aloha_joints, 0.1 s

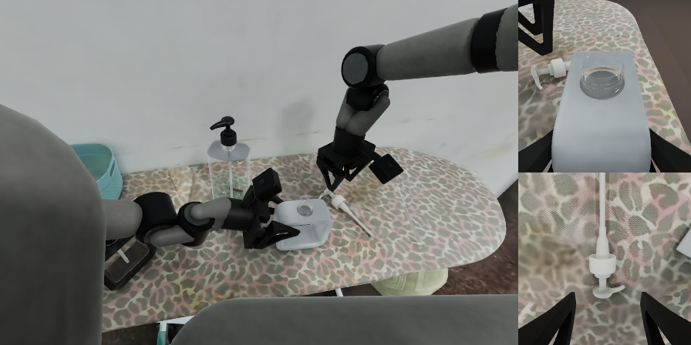R joints -88 24 -94 -73 -72 -69 -6, 444 -123 86, -12 -4 -99, -56 83 3, 54. L joints -51 65 -88 -118 36 -15 -20, 344 -3 81, 12 -92 -38, -99 -13 0, 50. Torso joints 444. Base. Camera 64 61 509, 70 -1 -72, -1 -100 0
[-0.883, 1.131, -1.539, -2.060, 0.631, -0.257, -0.354, 0.56, -1.533, 0.417, -1.648, -1.273, -1.257, -1.199, -0.096, 0.60, 0.444, 0.000, 0.000, 0.000]

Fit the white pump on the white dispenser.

[-0.880, 1.131, -1.540, -2.060, 0.627, -0.259, -0.354, 0.44, -1.532, 0.411, -1.648, -1.262, -1.257, -1.198, -0.096, 0.61, 0.444, 0.000, 0.000, 0.000]
